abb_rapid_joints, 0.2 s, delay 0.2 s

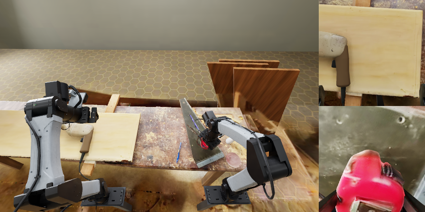R joints 12 88 52 -50 0 68, 256 -257 58, 6 1 -100, -83 -55 -6, 58. L joints 14 76 99 -84 5 11, 270 360 329, 50 3 -87, 3 -100 -2, 98. Camera -113 11 838, 66 1 -75, -1 -100 -2
T_ROB_R: MoveAbsJ [11.7,88.4,52.3,-50.2,-0.1,68.1], vmax, fine, tool0;
T_ROB_R: g_MoveTo 58.4;
T_ROB_L: MoveAbsJ [13.7,75.8,99.1,-83.9,5.0,10.7], vmax, fine, tool0;
T_ROB_L: g_MoveTo 98.2;

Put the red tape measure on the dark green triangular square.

T_ROB_R: MoveAbsJ [10.2,92.6,51.7,-48.7,-0.3,69.3], vmax, fine, tool0;
T_ROB_R: g_MoveTo 52.4;
